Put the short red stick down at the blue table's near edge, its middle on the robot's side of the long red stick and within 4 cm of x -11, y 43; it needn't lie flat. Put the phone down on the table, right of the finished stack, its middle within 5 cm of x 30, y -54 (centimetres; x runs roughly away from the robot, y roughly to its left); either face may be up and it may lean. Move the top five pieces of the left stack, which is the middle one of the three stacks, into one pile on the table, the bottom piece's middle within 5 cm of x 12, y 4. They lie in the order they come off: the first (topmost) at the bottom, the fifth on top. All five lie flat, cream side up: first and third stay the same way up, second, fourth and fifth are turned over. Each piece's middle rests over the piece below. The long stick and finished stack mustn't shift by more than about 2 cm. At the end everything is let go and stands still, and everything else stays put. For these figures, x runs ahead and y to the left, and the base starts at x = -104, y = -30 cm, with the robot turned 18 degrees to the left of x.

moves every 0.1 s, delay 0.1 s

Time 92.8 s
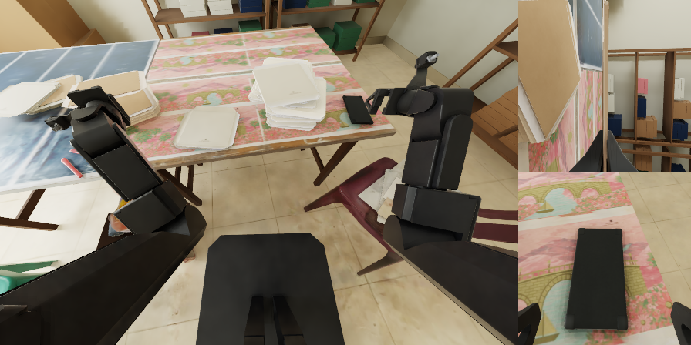C562 R601577361503556583600500496099e602593254 L390563352452513587500401514002e441601258

L537494490499510505498
L537494490500510505498
L536494489500510506498
L537495490499510506498
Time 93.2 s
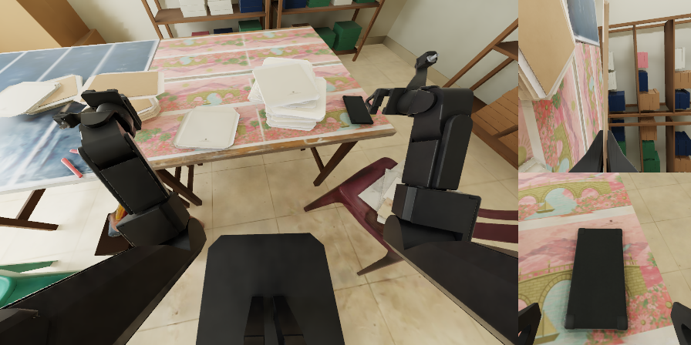C562 R601577361503556583600500496099e602593254 L407560348466511594511402515002e440603251

L536494490499510506498
L536492490500511506498
L535493490501510506498
L535495490501510506498
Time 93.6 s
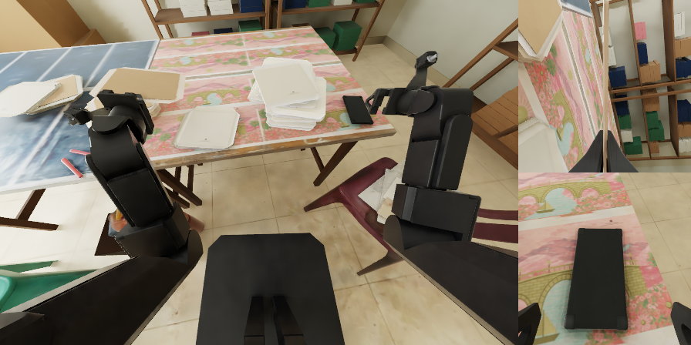C562 R601577361503556583600500496099e602593254 L420559345478510597520403515002e438604247

L536497490500510506498
L535495490500510507498
L521496494498509527498
L507498497497506548498e426475491
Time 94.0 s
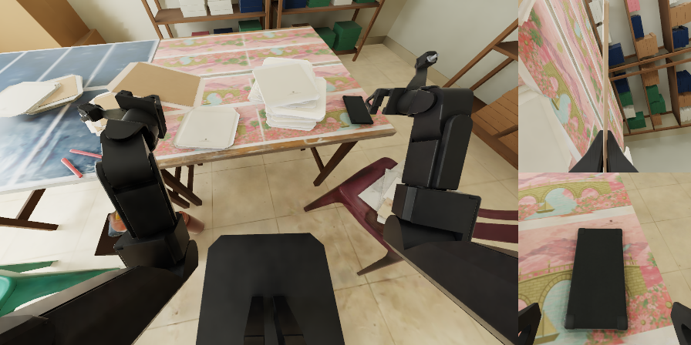C562 R601577361503556583600500496099e602593254 L434556342490508599541410512002e428601243

L500503500495506557498e412461494
L505507503494507555498
L504510504493507555498
L501509505494506555498
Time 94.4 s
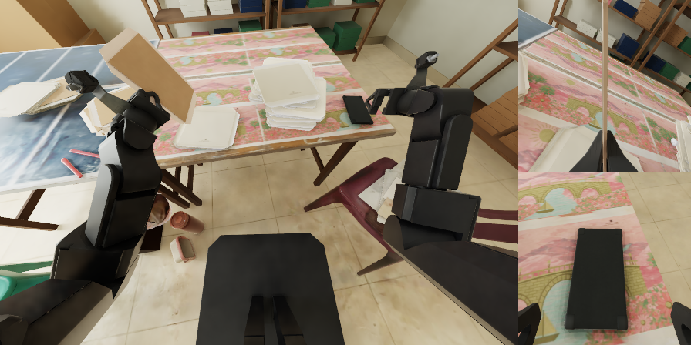C562 R601577361503556583600500496099e601593254 L434555340491507599592462511002e402588241

L499503506496505555498
L498505506495505555498
L496505505495504555498
L494503505496503555498
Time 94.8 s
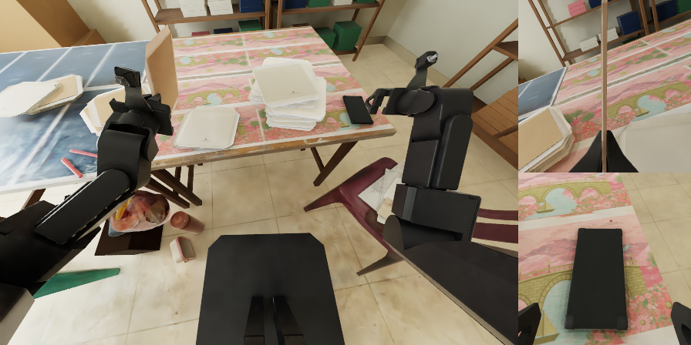C562 R601577361503556583600500496099e601593254 L436556340493508599585553502002e382563246

L494502506497503554498
L493500506497503553498
L500513506495505534498
L509522505494506515498
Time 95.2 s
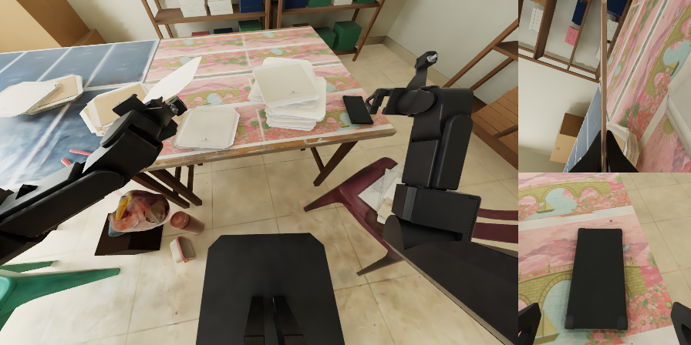C562 R601577361503556583600500496099e601593254 L436558340494510599534594493002e375550249

L514533504491506510498
L516532505492507510498
L516528506494507510498
L516530506494507510498
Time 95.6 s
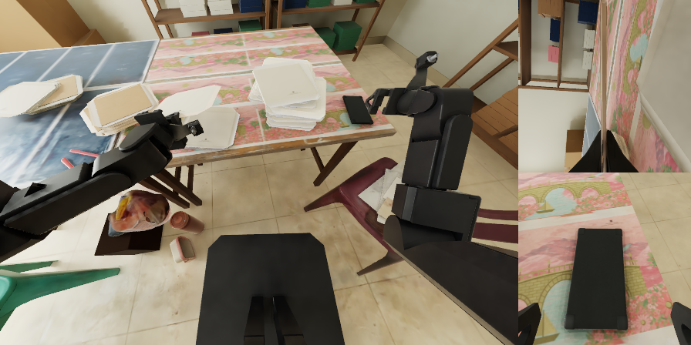C562 R601577361503556583600500496099e601593254 L443572340503523597512596477002e376549252

L517531506493508510498
L517531506493508510498
L509516508496504505518
L503504508496500501518
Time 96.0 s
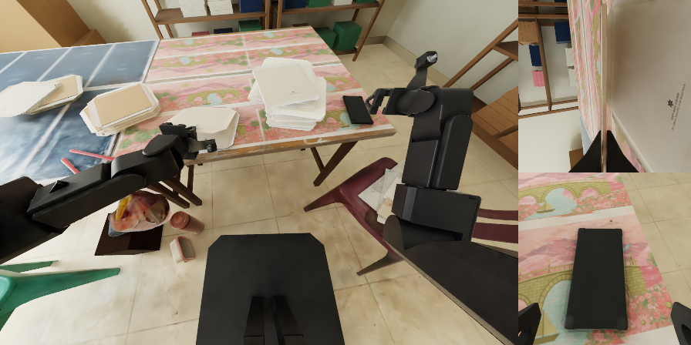C562 R601577361503556583600500496099e601593254 L449583339509533594497595467004e378551255

L499501507496499500534
L500497508498499500522
L500499506496499499532
L501497507497499499522
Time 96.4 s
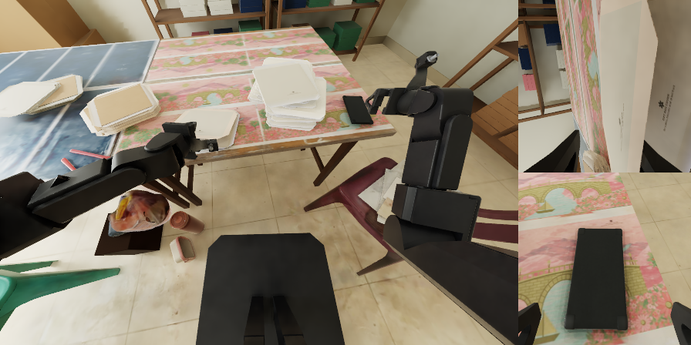C562 R601577361503556583600500496099e601593254 L449585340509540591496591460048e378550257

L500496508498499500531
L501497507497500499521
L501497507497500499531
L500497507497499500521
